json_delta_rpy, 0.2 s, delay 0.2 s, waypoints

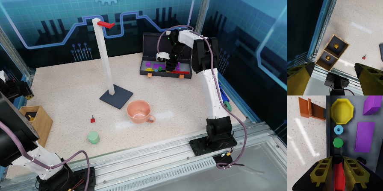R 502 -278 41, 7 26 -96, 94 -33 -2, 21. L 261 435 228, 23 10 -97, 37 -93 0, 93. Camera -225 73 694, 64 -17 -75, -26 -96 0

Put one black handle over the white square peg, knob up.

{"right": {"position": {"x": 3.9, "y": 0.9, "z": -3.0}, "rotation": {"roll": -0.1, "pitch": -0.8, "yaw": 0.0}, "grip": 0.00}, "left": {"position": {"x": 1.2, "y": -0.7, "z": 0.1}, "rotation": {"roll": -0.2, "pitch": 0.0, "yaw": 0.1}}}
